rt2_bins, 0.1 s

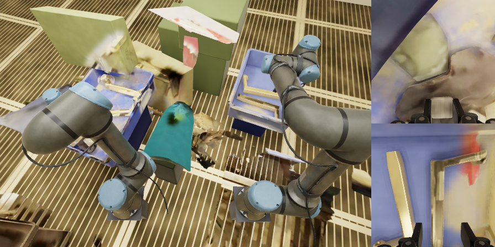R 577 -479 184, 3 8 -100, -92 38 0, 50. L 394 614 40, 0 1 -100, 50 -86 0, 27. Camera -159 -5 1082, 49 2 -87, 1 -100 -2

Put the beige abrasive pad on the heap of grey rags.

0 128 128 128 128 128 128 108 128 128 128 127 128 128 243
